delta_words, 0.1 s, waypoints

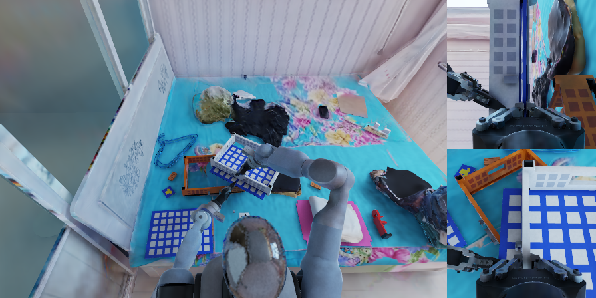R 75 1037 748, -40 88 25, 53 0 85, 12. L 65 1079 714, 62 0 79, -1 100 0, 5. Camera 1236, 0 74 67, 100 0 0

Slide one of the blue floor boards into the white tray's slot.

R right 0 tipaway 0 close 12 L right 3 away 6 tipaway 0 open 13
